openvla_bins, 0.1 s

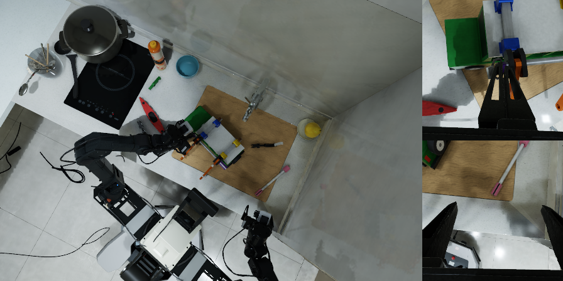R 190 289 1228, 24 -54 81, 93 36 -4, 92. L -87 -21 1279, 59 -25 77, 58 79 -19, 0. Camera 1458, 1 -16 -99

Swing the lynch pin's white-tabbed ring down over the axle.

128 128 128 128 128 128 255 126 126 130 119 137 130 0
